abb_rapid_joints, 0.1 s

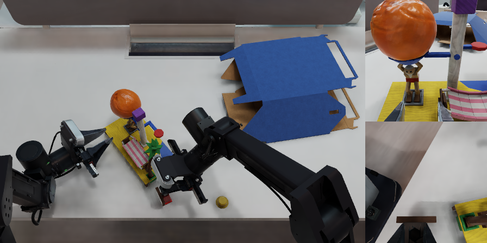R joints 36 124 97 -51 -43 -77, 303 57 82, -29 65 -70, 90 44 3, 19. L joints 9 119 43 71 61 7, 437 221 97, 62 -78 -7, -79 -62 -1, 32. Camera -3 10 867, 53 1 -85, 1 -100 -1
T_ROB_R: MoveAbsJ [35.7,124.0,97.4,-51.1,-43.3,-77.0], vmax, fine, tool0;
T_ROB_R: g_MoveTo 19.5;
T_ROB_L: MoveAbsJ [8.7,119.1,42.9,71.4,61.1,6.6], vmax, fine, tool0;
T_ROB_L: g_MoveTo 32.5;

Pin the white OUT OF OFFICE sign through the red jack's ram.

T_ROB_R: MoveAbsJ [35.7,124.0,97.4,-51.1,-43.3,-77.1], vmax, fine, tool0;
T_ROB_R: g_MoveTo 45.7;
T_ROB_L: MoveAbsJ [8.3,126.9,46.9,78.8,60.8,3.2], vmax, fine, tool0;
T_ROB_L: g_MoveTo 32.2;
